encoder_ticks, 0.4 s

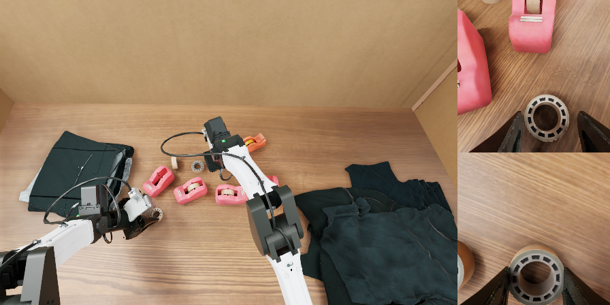R joints 24 144 120 -44 0 1, 528 -27 19, 35 13 -93, 37 -93 1, 42. L joints 5 101 42 -9 42 56, 334 173 35, 36 -64 -68, -86 -52 3, 46. Camera 68 -48 889, 49 -1 -87, 0 -100 2
2322,3689,3412,1551,2053,2058,42,2108,3195,2527,1946,2529,2680,46

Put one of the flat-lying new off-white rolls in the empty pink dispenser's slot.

2322,3547,3361,1568,2043,2043,36,2111,3106,2622,1747,2521,2651,36
